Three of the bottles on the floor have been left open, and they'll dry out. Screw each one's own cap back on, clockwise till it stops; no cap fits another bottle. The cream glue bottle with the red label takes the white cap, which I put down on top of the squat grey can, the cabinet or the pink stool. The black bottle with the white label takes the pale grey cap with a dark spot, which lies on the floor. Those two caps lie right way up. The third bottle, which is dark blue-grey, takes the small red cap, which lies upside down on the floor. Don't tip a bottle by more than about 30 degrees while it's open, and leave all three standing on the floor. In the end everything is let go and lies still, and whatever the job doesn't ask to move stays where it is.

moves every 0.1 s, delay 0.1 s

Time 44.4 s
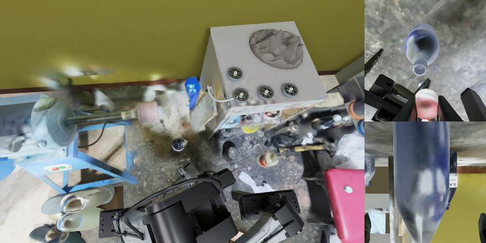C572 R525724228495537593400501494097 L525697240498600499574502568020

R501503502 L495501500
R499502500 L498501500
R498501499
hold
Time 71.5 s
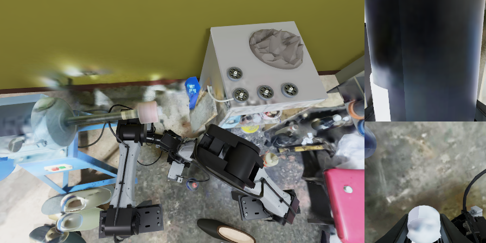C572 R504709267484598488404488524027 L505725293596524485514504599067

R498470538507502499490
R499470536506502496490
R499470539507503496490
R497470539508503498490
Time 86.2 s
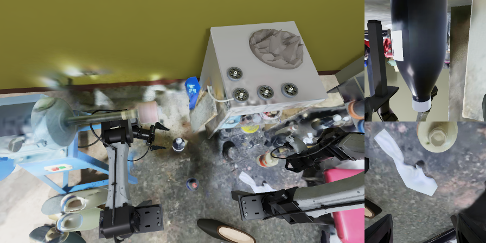C572 R625686262502598479593506536058 L488718298595526484516503599097

R539502493502496504500 L501500498
R528503496502495504500
R527504495502495504500 L501500500
R529504493502495504500
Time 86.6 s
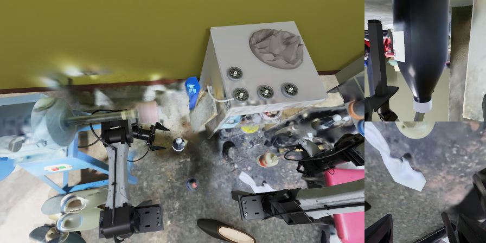C572 R636685259501598481593506537058 L488718297595526484516504599097

R537504491503496504500
R527504495502495503500
R527505495503495504500 L500501500
R529505492503495504500 L501501500
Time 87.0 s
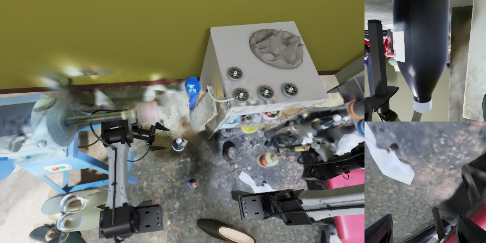C572 R648684256501598482592506538058 L488718297595526484516504599097

R537505490505496504500 L501502500
R526505494505496503500
R525506495505495503500 L501502499
R527507494506495504500 L502503499
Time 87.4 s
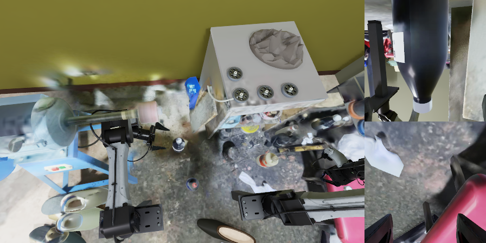C572 R659682251501599484592505540058 L488718297595526484516503599097

R536507491507495504500 L502503498
R527507494506496503500 L502503498
R526507495506495503500 L503504497
R527507493507495503500 L503505496
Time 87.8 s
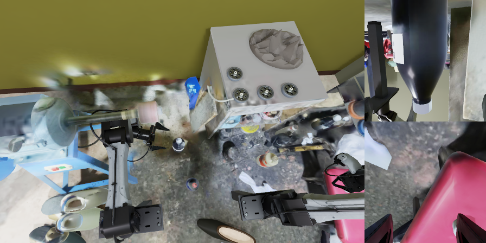C572 R669681246501599488591504541058 L488718297595526484516503599097

R533508491507496502500 L504506495499499499500
R526508492506496502500 L504506495
R521509495506496502500 L505506494
R517510498506496503500 L505506494
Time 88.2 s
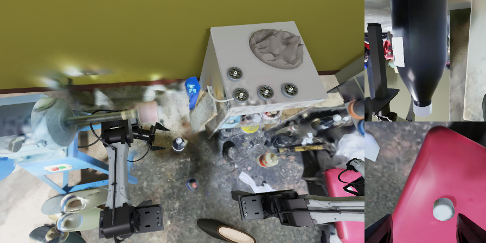C572 R679680241502600491590502543058 L488719297595527485515502599097

R517510498506496503500 L505507494498499498500
R514511498506497502500 L506507493498499498500
R511511500506497502500 L506507493498499498500
R509511502505498502500 L506508492498499498500
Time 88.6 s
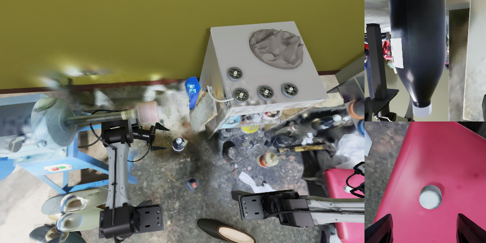C572 R685680238502600494589500545058 L488720298595527485515501599097

R508511503505498503500 L506508491497500498500
R507511503505498503500 L506508491497500498500
R507512502505498502500 L506509490497500498500
R507512501504498502500 L506509490497500498500
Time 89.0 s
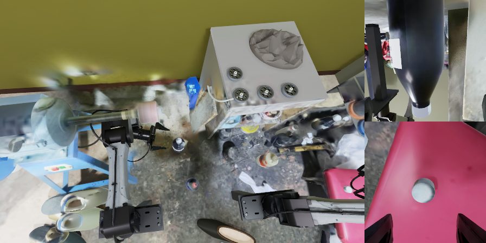C572 R688680237503600496589500546058 L489720298595527486515501599097

R505512503504499503500 L506510490497500498500
R502512505504499503500 L506510490497500498500
R500512506504499503500 L505510490497500498500
R500512506503499503500 L505510490497500498500
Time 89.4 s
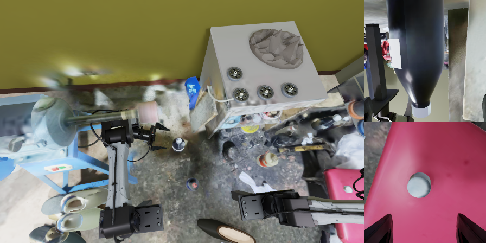C572 R689680236503600497588499547058 L489719298595527486515501599097

R500512506503499502500 L505510491497500498500
R500512506503499502500 L505509491
R499511505503500502500 L503505494
R501506504 L501502498
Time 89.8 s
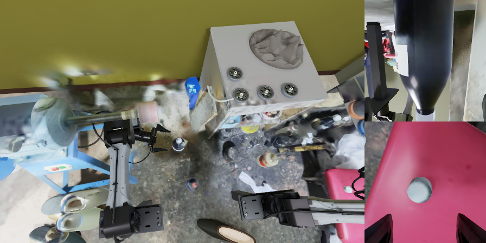C572 R689682236501600498588500547058 L490722295596525485515504599097

R502502503
R502499501
hold
hold
